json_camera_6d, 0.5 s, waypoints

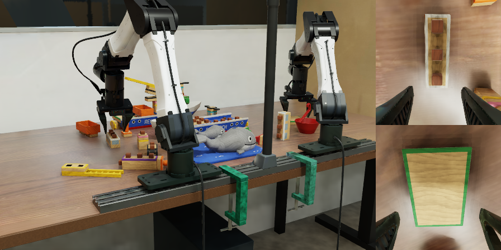R 440 -42 1577, 1 96 29, 100 -2 4, 88. L -235 11 1254, -8 88 47, 94 -9 34, 55. Camera 379, 0 -97 -24
{"right": {"position": [0.440, -0.042, 1.577], "rotation": [-0.041, -0.290, 0.956, 0.999, -0.021, 0.036], "gripper": 0.088}, "left": {"position": [-0.235, 0.011, 1.254], "rotation": [-0.338, -0.470, 0.816, 0.938, -0.092, 0.336], "gripper": 0.055}}

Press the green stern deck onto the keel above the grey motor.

{"right": {"position": [0.439, -0.020, 1.575], "rotation": [-0.032, -0.237, 0.971, 0.999, -0.014, 0.030], "gripper": 0.087}, "left": {"position": [-0.235, 0.011, 1.254], "rotation": [-0.337, -0.469, 0.816, 0.938, -0.092, 0.334], "gripper": 0.055}}
